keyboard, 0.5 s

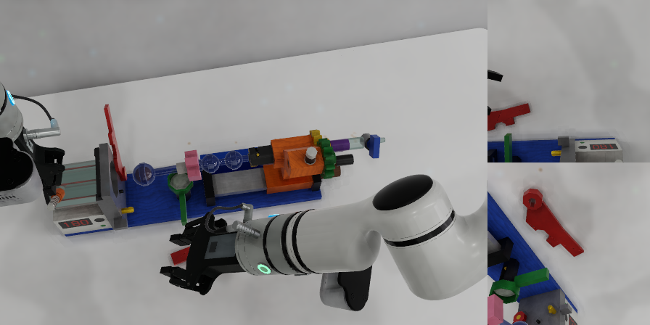R -80 632 198, -66 73 17, -22 2 -97, 34. L -243 591 271, -1 100 1, -99 -1 -16, 17. Camera 785, 0 89 46, 100 0 0

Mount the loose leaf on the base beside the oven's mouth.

R> d35 f30 w35 k5 e5 l13 L> f1 s1
